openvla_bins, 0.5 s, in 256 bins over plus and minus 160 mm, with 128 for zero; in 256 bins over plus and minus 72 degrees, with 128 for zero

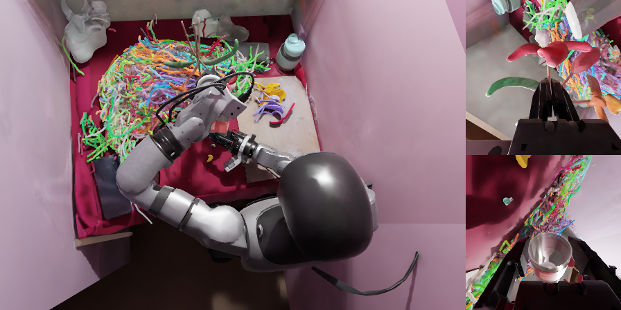R -54 -66 818, -89 -42 17, -30 25 -92, 59. L -48 -194 669, -2 -56 83, -71 59 38, 3. Camera 852, 13 -24 -96

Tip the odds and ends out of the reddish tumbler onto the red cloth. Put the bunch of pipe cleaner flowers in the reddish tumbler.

128 128 128 128 128 128 153 128 128 128 128 128 128 0
